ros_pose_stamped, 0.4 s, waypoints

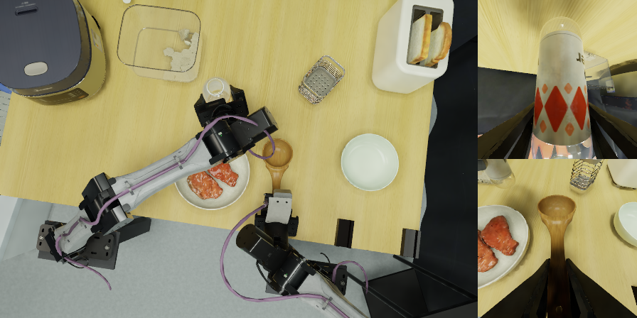R 191 -193 91, 75 3 -66, 9 -99 5, 22. L 421 -11 164, 74 34 -59, -43 90 -3, 65. Camera 186 -96 1052, 10 1 -100, 15 -99 0
right_pose: {position: {x: 0.1908, y: -0.1931, z: 0.0910}, orientation: {x: 0.910, y: 0.050, z: 0.411, w: 0.006}}
right_gripper: {position: 0.0215}
left_pose: {position: {x: 0.4207, y: -0.0108, z: 0.1640}, orientation: {x: -0.204, y: 0.867, z: 0.090, w: 0.445}}
left_gripper: {position: 0.0649}

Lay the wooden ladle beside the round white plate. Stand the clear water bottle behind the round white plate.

right_pose: {position: {x: 0.1856, y: -0.1954, z: 0.0791}, orientation: {x: 0.904, y: 0.016, z: 0.428, w: 0.006}}
right_gripper: {position: 0.0000}
left_pose: {position: {x: 0.4226, y: -0.0152, z: 0.1494}, orientation: {x: -0.200, y: 0.870, z: 0.092, w: 0.441}}
left_gripper: {position: 0.0237}
